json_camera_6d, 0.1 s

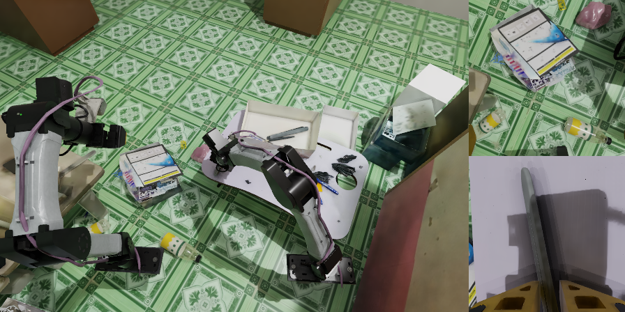R -51 13 1025, -13 7 99, 84 53 7, 12. L -374 -51 722, 5 8 100, 100 4 -5, 94. Camera 896, -1 -52 -85
{"right": {"position": [-0.051, 0.013, 1.025], "rotation": [0.522, -0.843, 0.133, 0.842, 0.534, 0.075], "gripper": 0.012}, "left": {"position": [-0.374, -0.051, 0.722], "rotation": [0.049, -0.996, 0.079, 0.998, 0.045, -0.049], "gripper": 0.094}}

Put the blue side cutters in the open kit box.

{"right": {"position": [-0.051, 0.010, 1.019], "rotation": [0.519, -0.844, 0.134, 0.845, 0.531, 0.068], "gripper": 0.027}, "left": {"position": [-0.374, -0.051, 0.722], "rotation": [0.049, -0.996, 0.079, 0.998, 0.045, -0.050], "gripper": 0.094}}
